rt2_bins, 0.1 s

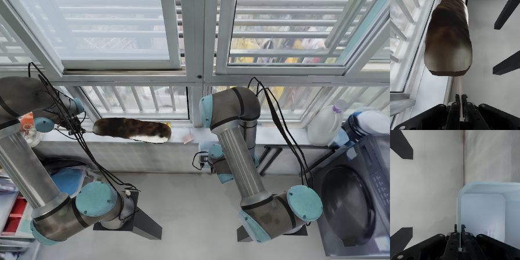R 339 -79 33, 15 0 -99, 99 0 15, 4. L 464 697 228, 5 -31 -95, -99 -17 0, 6. Camera -171 -5 1310, 52 3 -86, 3 -100 -2

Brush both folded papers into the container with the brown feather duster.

0 128 132 127 128 128 128 255 127 125 131 127 128 129 255
